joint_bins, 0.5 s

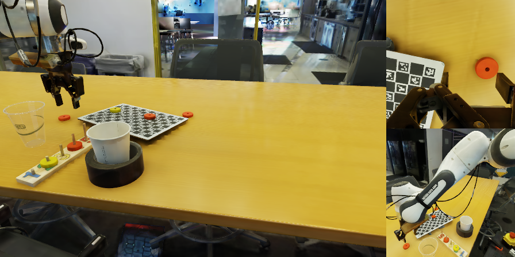R joints 8 33 21 -107 -18 138 36, 565 306 56, 1 1 -100, -5 100 1, 60. Camera -8 -364 349, 83 34 -44, 38 -93 -1

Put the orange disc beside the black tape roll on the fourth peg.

136 139 125 136 125 130 135 183
